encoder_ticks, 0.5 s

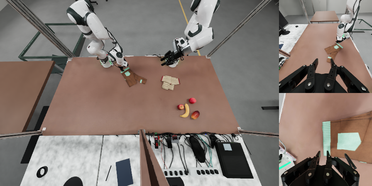R joints 62 -5 -3 -167 5 149 -70, 131 -279 40, -16 -14 -98, 80 56 -21, 27. L joints -25 -33 1 -136 -45 117 82, 357 204 457, 1 -71 -71, -100 -1 0, 51. Camera 877 -12 1040, -35 1 -94, 1 100 0
2751,1986,2018,150,2110,3748,1254,27,1758,1670,2056,496,1539,3379,2978,51

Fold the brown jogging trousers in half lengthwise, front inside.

2755,2045,2023,175,2095,3755,1298,27,1758,1670,2056,496,1539,3379,2978,50
